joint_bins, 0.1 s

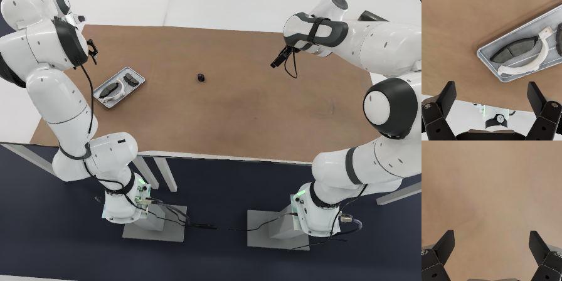R joints -6 -8 20 -133 28 140 -62, 527 -214 185, 19 32 -93, 86 -51 0, 88. L joints 22 17 0 -100 0 94 3, 472 638 138, -37 -16 -91, 39 -92 1, 88. Camera -285 29 969, 45 2 -89, 6 -100 1

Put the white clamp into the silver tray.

done
